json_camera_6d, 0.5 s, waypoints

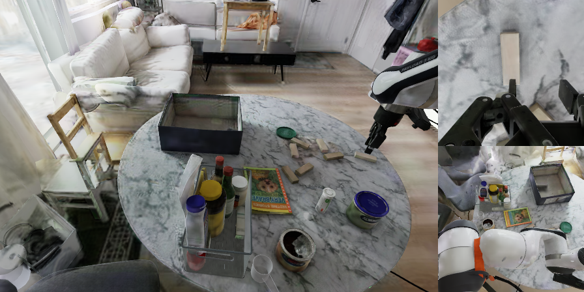R 561 4 872, -8 77 63, -47 53 -71, 53. Camera 597, 5 -78 -63
{"arm": {"position": [0.561, 0.004, 0.872], "rotation": [0.882, 0.346, -0.321, -0.466, 0.530, -0.709], "gripper": 0.053}}

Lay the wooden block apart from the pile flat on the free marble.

{"arm": {"position": [0.578, -0.010, 0.890], "rotation": [0.890, 0.315, -0.331, -0.454, 0.543, -0.706], "gripper": 0.053}}
